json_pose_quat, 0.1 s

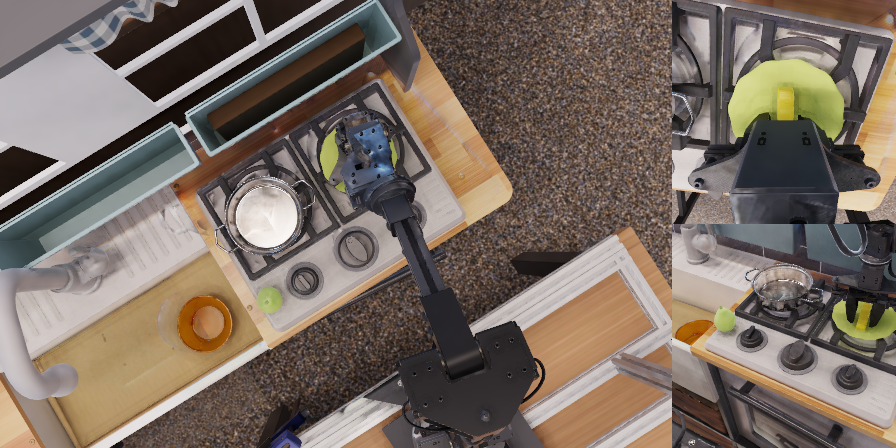R 337 -70 39, 0 0 -100, 18 -98 0, 24. Camera 255 13 874, 4 -2 -100, -51 -86 0
{"arm": {"position": [0.337, -0.070, 0.039], "rotation": [0.000, 0.996, 0.088, -0.002], "gripper": 0.024}}

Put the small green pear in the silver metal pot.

{"arm": {"position": [0.338, -0.069, 0.057], "rotation": [0.003, 0.996, 0.084, 0.002], "gripper": 0.042}}
